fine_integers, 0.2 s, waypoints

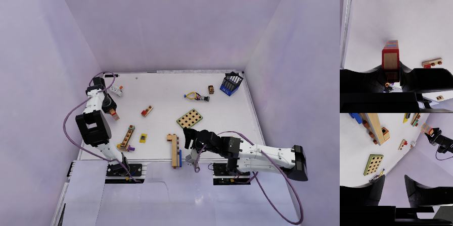R 159 -59 176, 45 65 -61, 0 68 73, 61. L 347 415 106, 24 18 -95, 62 -79 1, 31. Camera -178 27 953, 51 1 -86, 0 -100 -2
15933,-5871,17581,2596,24819,10809,6147,34686,41484,10585,-28537,-9865,-4462,3128

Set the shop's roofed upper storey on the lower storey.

15934,-5901,17573,2598,24807,10808,6188,34968,41971,7415,-28240,-10488,-4272,0
